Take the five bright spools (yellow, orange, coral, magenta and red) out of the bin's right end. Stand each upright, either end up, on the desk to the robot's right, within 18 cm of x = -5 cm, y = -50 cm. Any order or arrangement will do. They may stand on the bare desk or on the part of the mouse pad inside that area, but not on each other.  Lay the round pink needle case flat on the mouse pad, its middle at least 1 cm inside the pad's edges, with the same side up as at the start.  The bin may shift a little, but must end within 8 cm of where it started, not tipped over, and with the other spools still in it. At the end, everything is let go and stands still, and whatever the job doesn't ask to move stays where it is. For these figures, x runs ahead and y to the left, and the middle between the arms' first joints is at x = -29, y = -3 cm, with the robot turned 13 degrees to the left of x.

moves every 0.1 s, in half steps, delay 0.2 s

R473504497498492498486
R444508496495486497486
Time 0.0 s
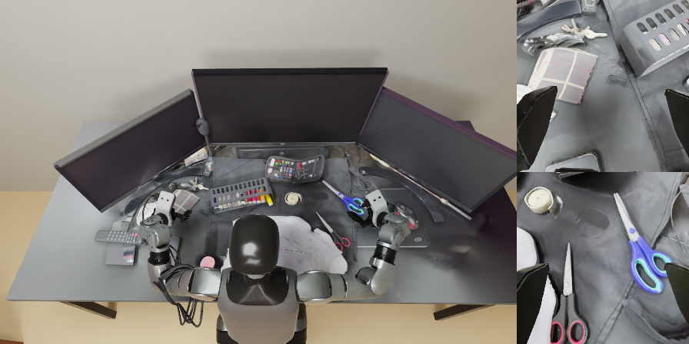C558 R580743363458562567587505550082e575722295 L424745362527563573595497468082e423737297

R421512492491480496491
R413514489491478496500
R419514488489480496500
R416514487489482496500
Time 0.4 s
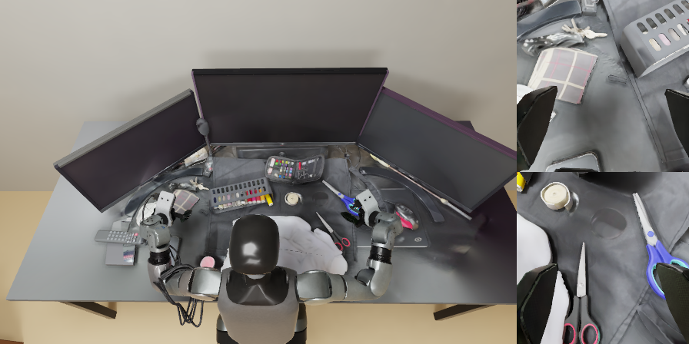C558 R570744362454565560581504558069e575723294 L424745362527563573595497468082e423737297

R416514487489482496500
R418512486491482497500
R418514486491482497500
R418516484491482497500
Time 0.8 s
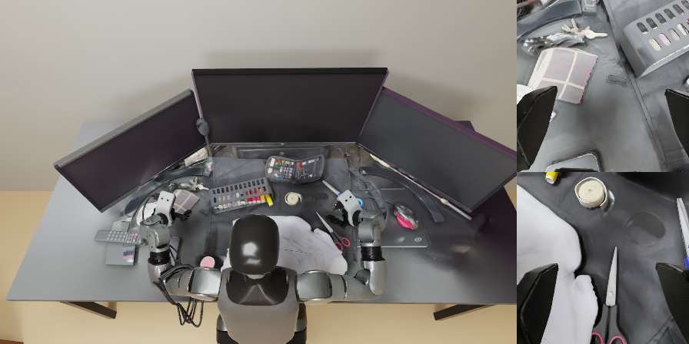C558 R556746360450570551575506566069e574724296 L424745362527563573595497468082e423737297

R420516482491484497500
R421518480493484497500
R419518480493482497500
R421518480495482497500
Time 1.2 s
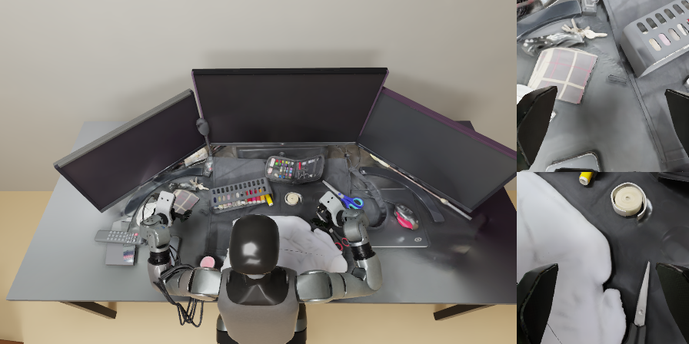C558 R542748357446572543568507573069e573726299 L424745362527563573595497468082e423737297

R421518480496482499500
R420520476496482499500e483512528
R425518477498482498500e481510528
R422520474498480498500
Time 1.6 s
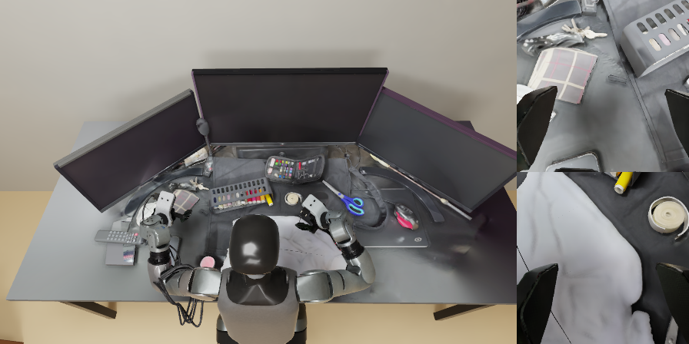C558 R529751355443573537560507580069e570729304 L424745362527563573595497468082e423737297

R418520474498478498500
R422518475498478498500
R424520473500478498500
R424520471500476498500
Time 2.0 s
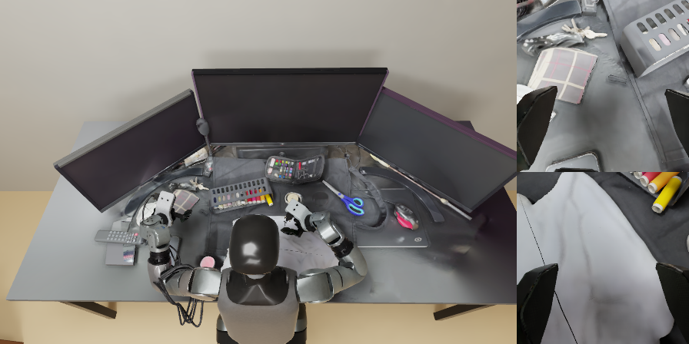C558 R515753351439574529549507587069e565732309 L424745362527563573595497468082e423737297

R426518471502476498500
R426518471501476496500
R423518469501474496500e461502533
R428518470501476496500e464498535
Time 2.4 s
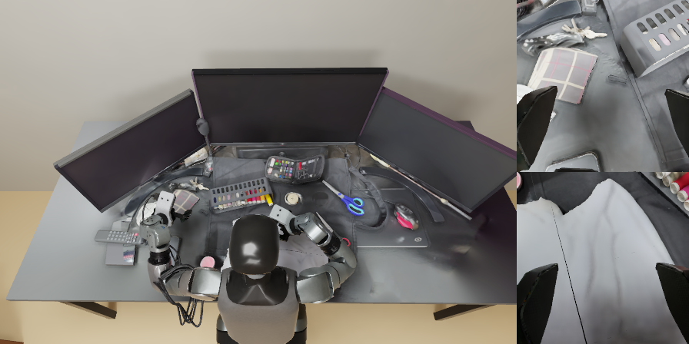C558 R502756346435573520536507593069e559734315 L424745362527563573595497468082e423737297

R426520465499476494500
R420520462499474496500
R426518465501476494500
R431522466501478492500
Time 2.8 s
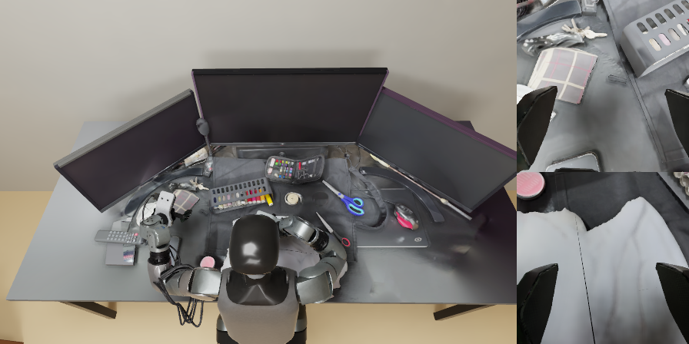C558 R489758342434574513523504597069e551735320 L424745362527563573595497468082e423737297

R428522464500480490500
R431522468502482489500
R433524467502482489500e436490520
R433524467502482489500e438486517
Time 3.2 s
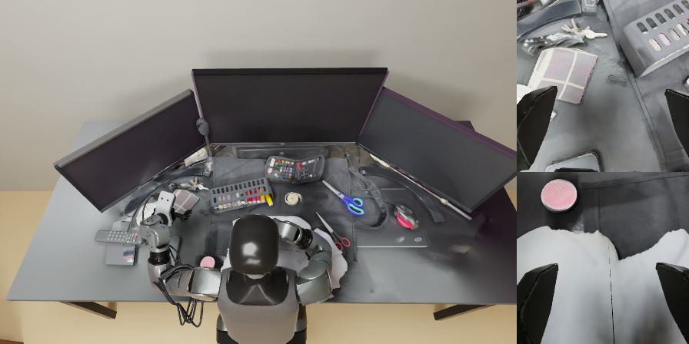C558 R477761335436577504511504599069e540736324 L424745362527563573595497468082e423737297

R432524462500480490500
R432524460501480492500
R443524468503484491500
R450522472501486496500
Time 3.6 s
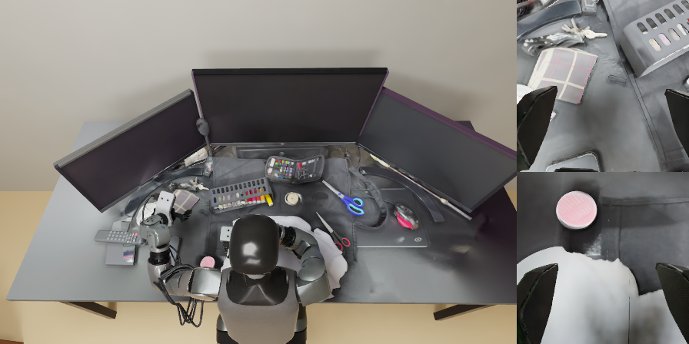C558 R466765330440580499501502600069e530734326 L424745362527563573595497468082e423737297

R460518481504490497500
R467512484504490497500
R469508483504490499500e477482506
R475506486502492500500e483482507
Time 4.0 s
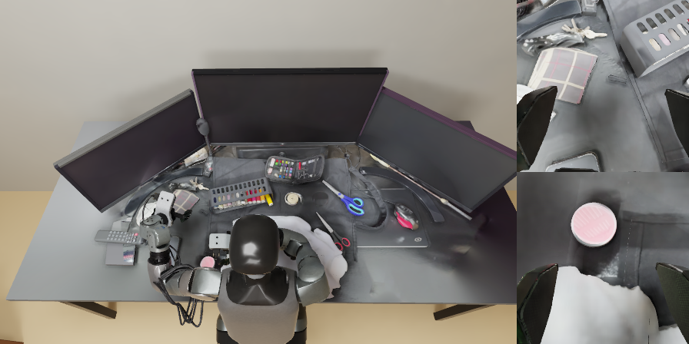C558 R459768327443582496495502600069e524733326 L424745362527563573595497468082e423737297

R478508482498492500500
R478506482498492500500
R479504484500492500500
R479504486502492500500
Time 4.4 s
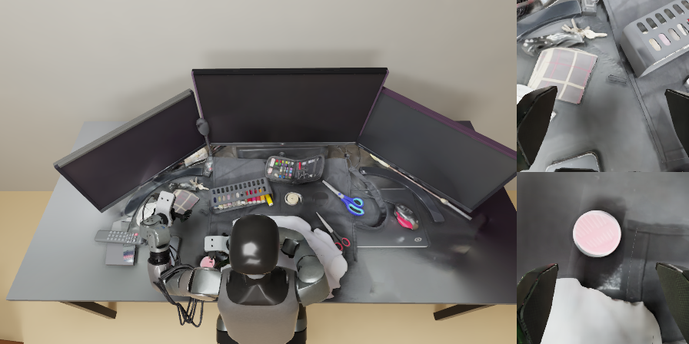C558 R456770326443582495493501600069e521732327 L424745362527563573595497468082e423737297

R483504487502494500500
R488500490
R491496494
R493496493
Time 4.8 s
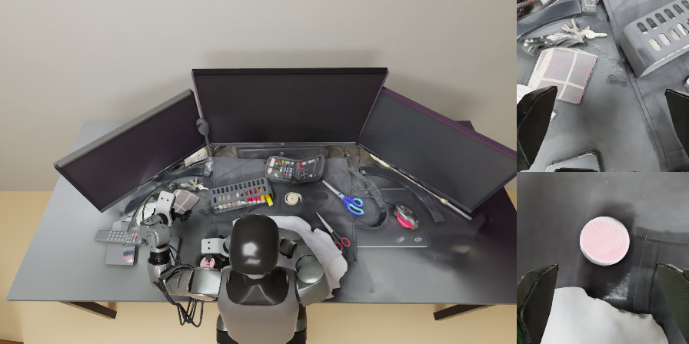C558 R454771324444583493491502600069e519731326 L424745362527563573595497468082e423737297

R493496493
R493496493
R495496497
R495496497
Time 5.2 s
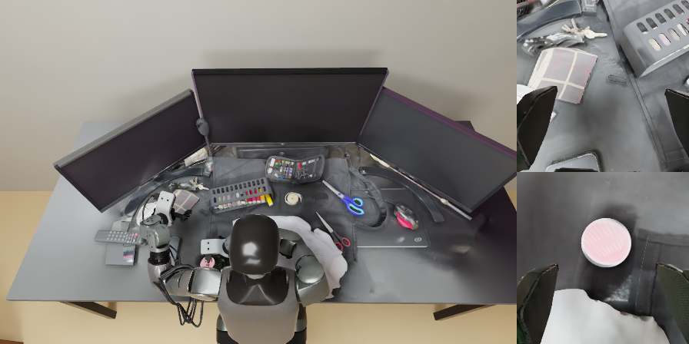C558 R454771324444583493490502599069e519731326 L424745362527563573595497468082e423737297

R498498498
hold
hold
hold
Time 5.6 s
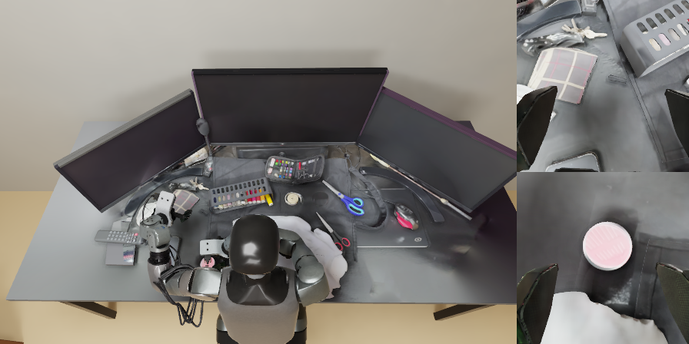C558 R453771324444582493489501599069e518731326 L424745362527563573595497468082e423737297

R488528500
R476554500
R474562501
R478554502
R482548501
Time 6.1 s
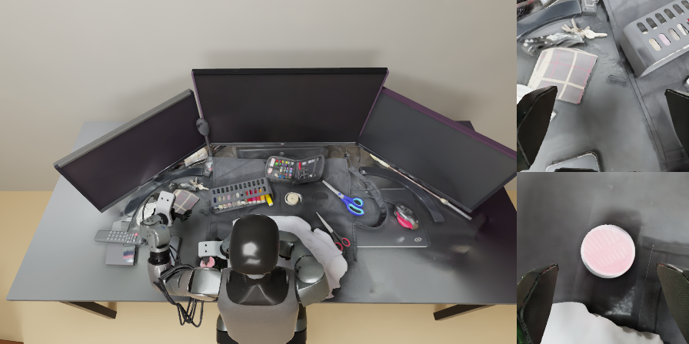C558 R450777324444582493489501599069e516732325 L424745362527563573595497468082e423737297

R488542500
R496538501
R500530500
R500522498
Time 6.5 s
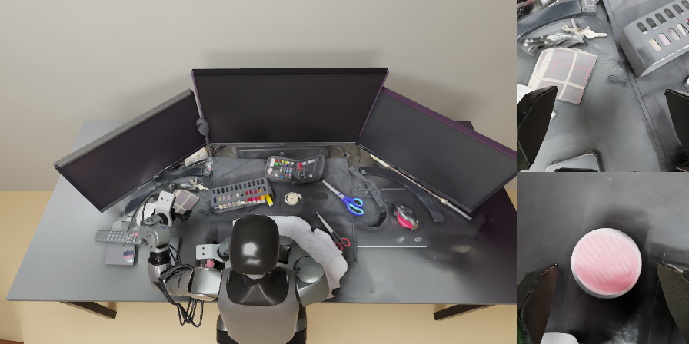C558 R448784324444582494490501599069e514734322 L424745362527563573595497468082e423737297

R499512496
R505512495
R508512497499500496460
R508512497499500496460
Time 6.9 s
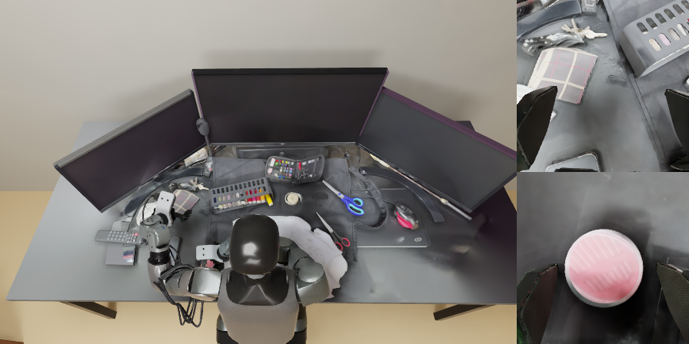C558 R447786324442581493489500599069e514734322 L424745362527563573595497468082e423737297

R509512496499502496460
R510512498499502496460
R510510498499502496460
R510510498499500494460
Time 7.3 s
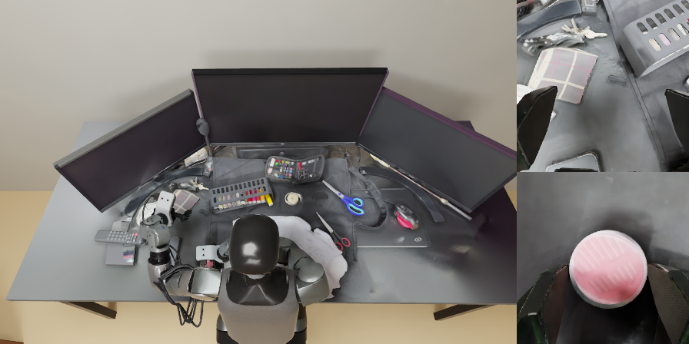C558 R446786324441581493489500599054e514735322 L424745362527563573595497468082e423737297

R512498498
R514486499
R524454500
R527422505
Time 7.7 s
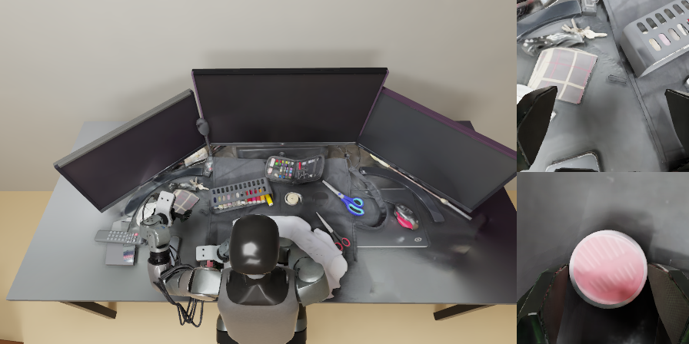C558 R448785324443582493488500599054e515734322 L424745362527563573595497468082e423737297

R510428500497500507490
R494454491497498509490
R489480494499500506490
R489484498499500506490
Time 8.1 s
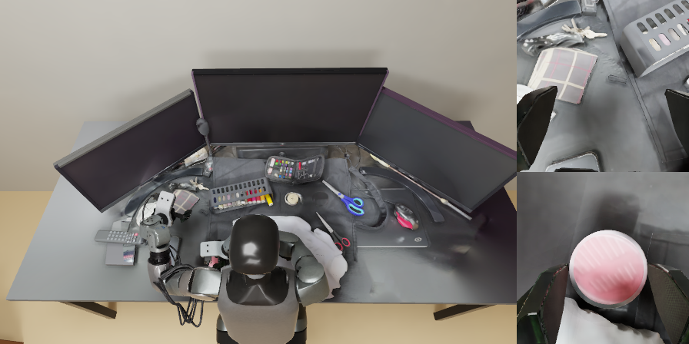C558 R453778325446584494489501599054e518732325 L424745362527563573595497468082e423737297

R489486498499500506490
R487486496499498508490
R490488500499498506490
R494492499
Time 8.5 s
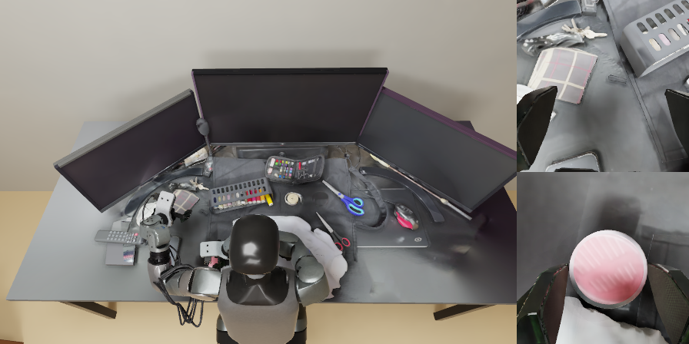C558 R452777324445583494490501599054e518732325 L424745362527563573595497468082e423737297

R498496500
hold
hold
hold
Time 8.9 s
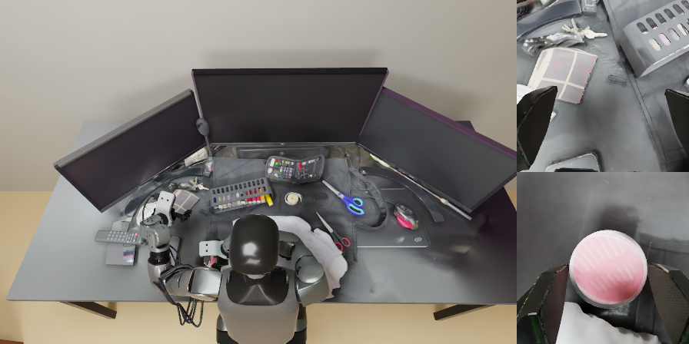C558 R452776325443582493489501599054e519732326 L424745362527563573595497468082e423737297

R519488515500506502490
R540476529500512502490
R558468538499516504490
R561464536497516507490
R557466534497516509490
R559470532497518509490
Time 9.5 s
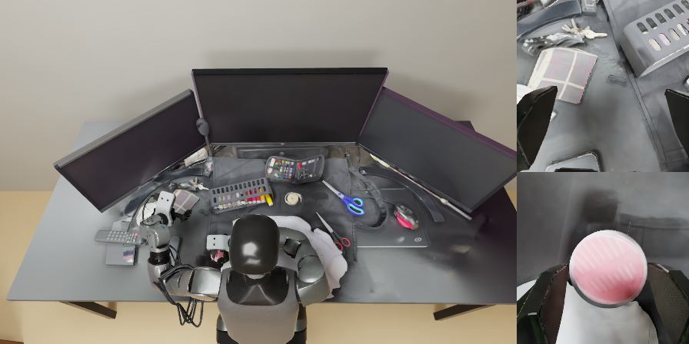C558 R459772330442581497496501600054e525732327 L424745362527563573595497468082e423737297

R563474531498522511490
R565476531499522508490
R566478529499522508490
R570484528499524508490
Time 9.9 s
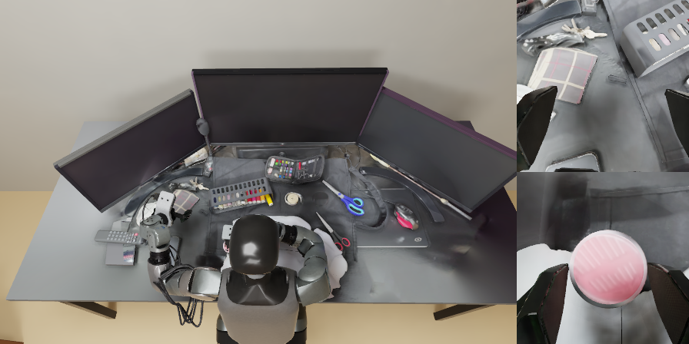C558 R472768337438578504511503599054e538734326 L424745362527563573595497468082e423737297

R572490526499526508490
R571490524499526506490e568492473
R571490524499526504490e566484472
R571494520498524502490
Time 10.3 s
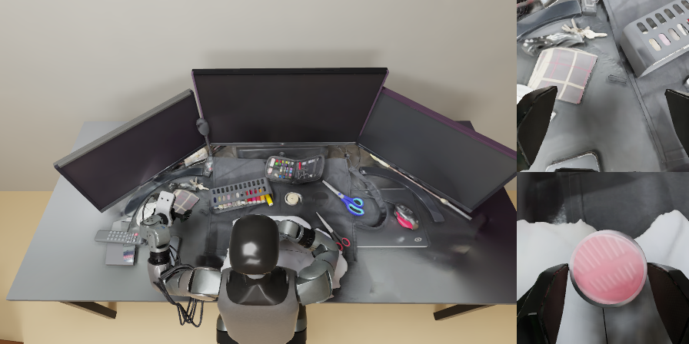C558 R485766341436576514525504597054e550734321 L424745362527563573595497468082e423737297

R568496516496524503490
R575496519498526500490
R574496517498526498490
R574496517498526498490
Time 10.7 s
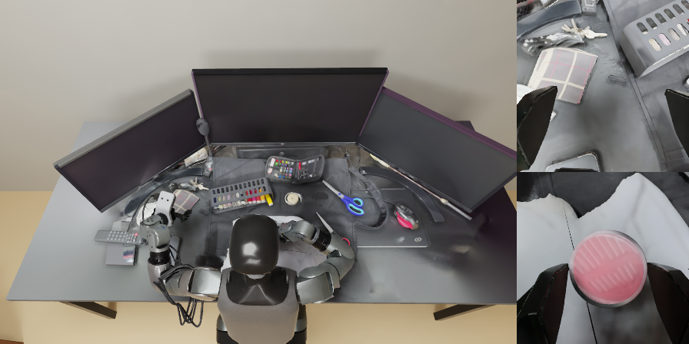C558 R498766345439576522540506591054e560731315 L424745362527563573595497468082e423737297

R576498517497526496490
R576498517497526496490
R578498514497526496490
R582496516497526496490
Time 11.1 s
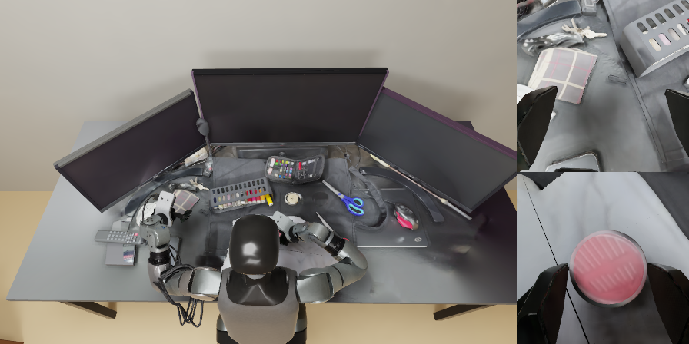C558 R511766347445578530554506584054e568728308 L424745362527563573595497468082e423737297

R580496516499526494490
R580496518499526494490
R582496516497526496490
R584496515497526496490
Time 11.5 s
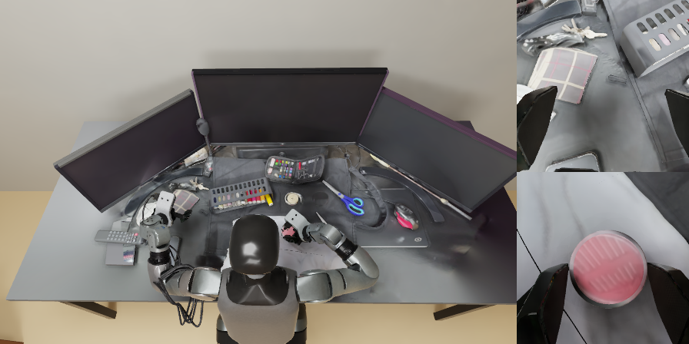C558 R524765349452580536566506575054e573724302 L424745362527563573595497468082e423737297

R584494517499528496490
R589494518499528496490
R588494516499528496490
R590494516501526496490
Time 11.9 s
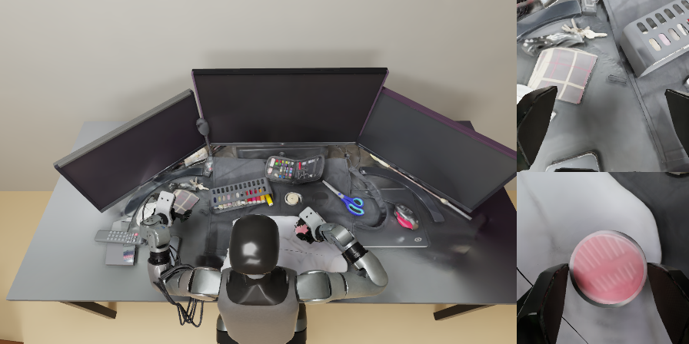C558 R538765350459582540576506564054e576720296 L424745362527563573595497468082e423737297

R592496514501528494490
R590496514501526494490
R592498512501528494490
R596500511501528494490
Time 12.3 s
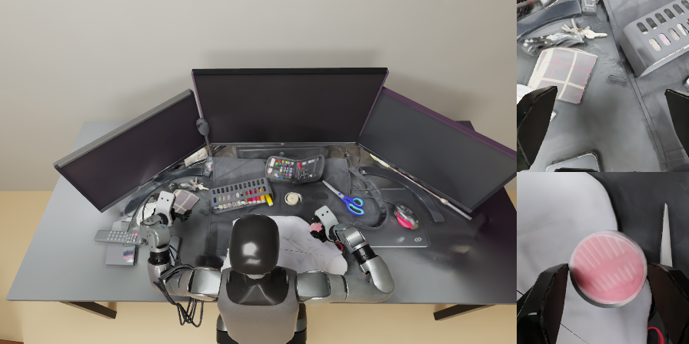C558 R551765351466583545585507552054e577717292 L424745362527563573595497468082e423737297

R595502509501528494490
R595504507503528493490
R598510502503528493490
R594512501503528493490
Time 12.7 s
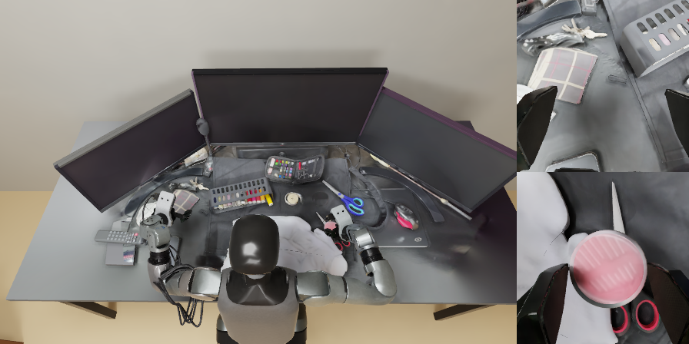C558 R564766353474583549592506539054e578715289 L424745362527563573595497468082e423737297

R593518499501528496490
R595524495501530496490
R592526491499528494490
R589530488499528494490
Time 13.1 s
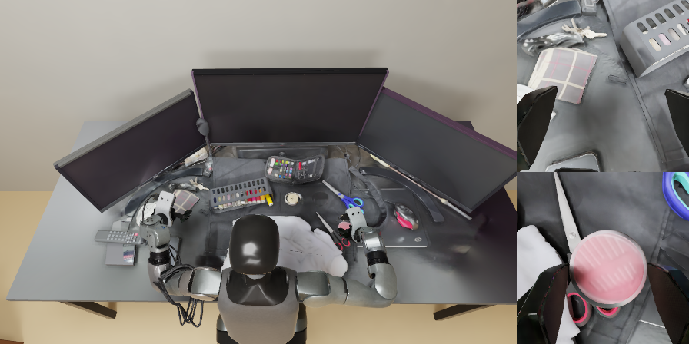C558 R578769353483582555597504524054e577717288 L424745362527563573595497468082e423737297

R587530486499528494490
R578530484499526494490
R564524484497520494490
R554520484497516494490
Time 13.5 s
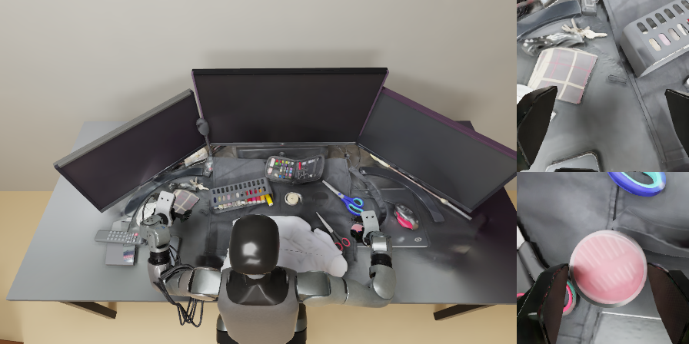C558 R590774353492581558600504509054e577720289 L424745362527563573595497468082e423737297

R548518483497516494490
R542516482497514494490
R536512485497512494490
R534510488495510495490
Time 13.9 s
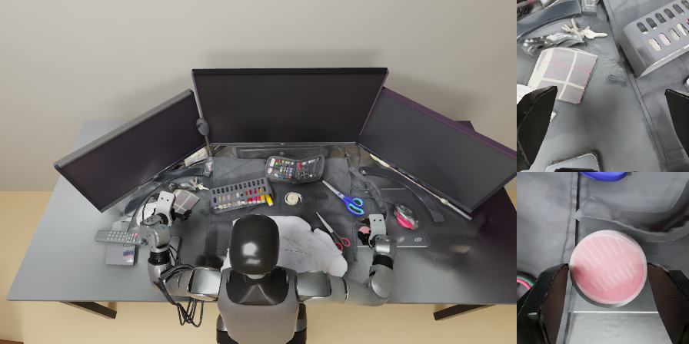C558 R596777352497581558600503501054e576722290 L424745362527563573595497468082e423737297

R532508488495508495490
R530510484495508495490
R529510482495508497490
R526508485497508496490
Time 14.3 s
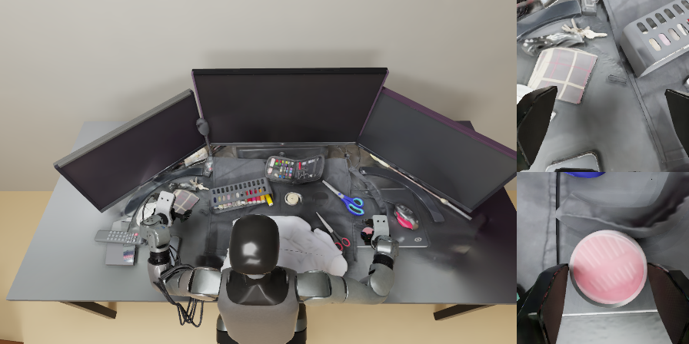C558 R600778352500581558600502497054e576723291 L424745362527563573595497468082e423737297

R522506488497506496490
R516504489497504496490
R516502487495502495490
R512500488495502495490
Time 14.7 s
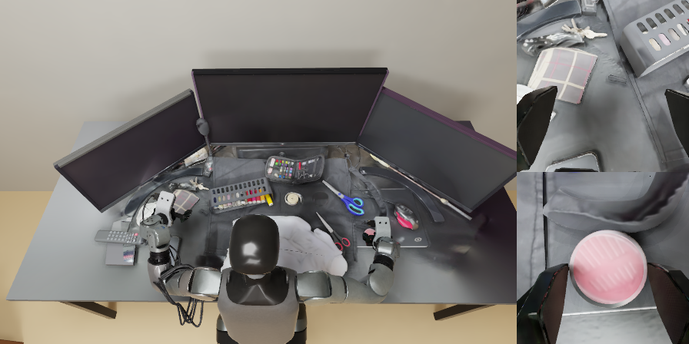C558 R601779351501581559600503494054e575723292 L424745362527563573595497468082e423737297

R512500490495502495490
R512500490
R513500492
R509500492
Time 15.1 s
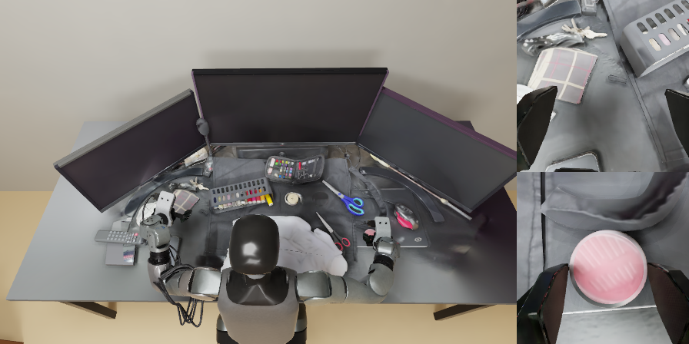C558 R602779351502582558600502494054e575723292 L424745362527563573595497468082e423737297

R505500495
hold
hold
hold
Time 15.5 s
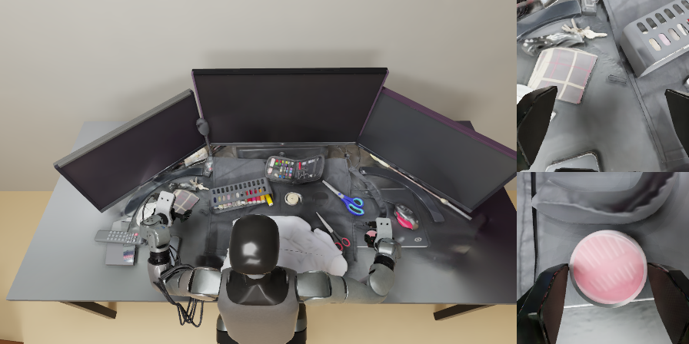C558 R603780350503582557600501493054e575723292 L424745362527563573595497468082e423737297

R502512500
R502526500
R504528499
R499526496
R499518496
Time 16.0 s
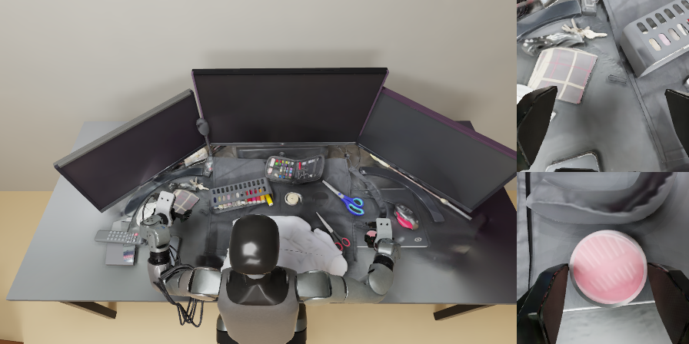C558 R603782350504582557600500493054e575724293 L424745362527563573595497468082e423737297

R498514498
R498508500500498502514
R496506501500498502513
R496506499500498502511
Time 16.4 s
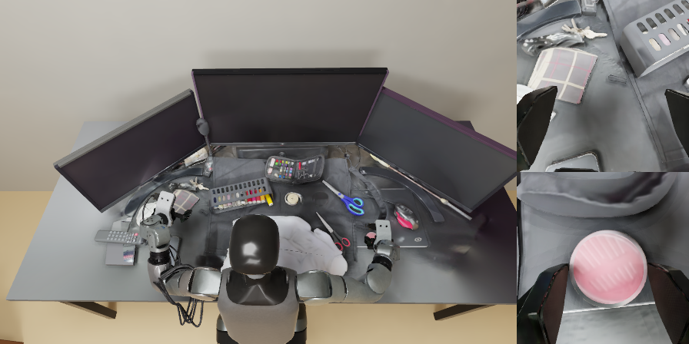C558 R604784350504582557600500493054e574725293 L424745362527563573595497468082e423737297

R494506499
R494506499
R498504498
hold
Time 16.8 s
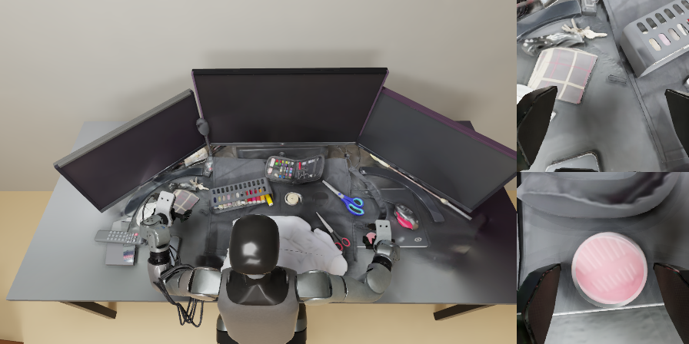C558 R603784350503582557600500493065e574726294 L424745362527563573595497468082e423737297

R500488498
R498472500
R487460506
R478454514
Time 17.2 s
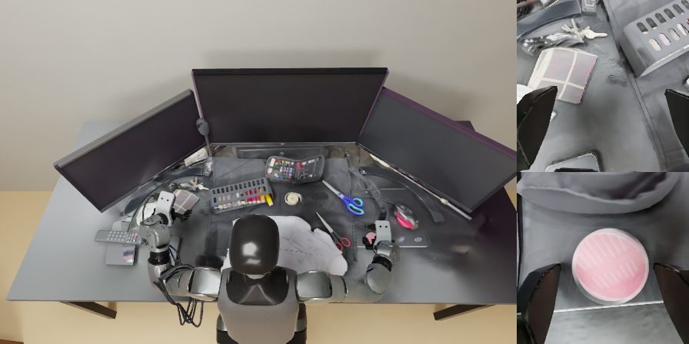C558 R603783349503583556600500495065e575725293 L424745362527563573595497468082e423737297

R456452524507496503500
R440452529509494503500
R433454533511494502500
R429456533511494502500
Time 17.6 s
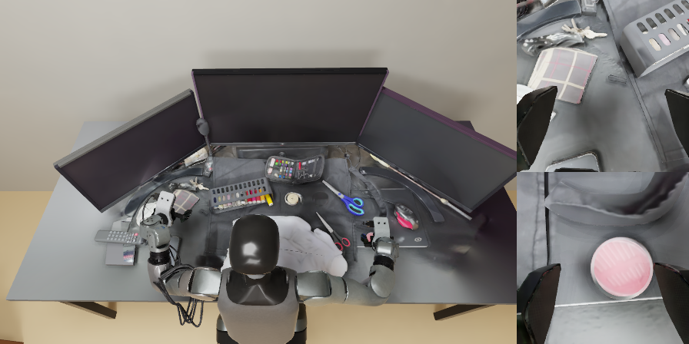C558 R598777351502582557600500496065e576722290 L424745362527563573595497468082e423737297

R427458536511492502500
R429462533509492503500
R426468530509492503460
R422470530509492503460
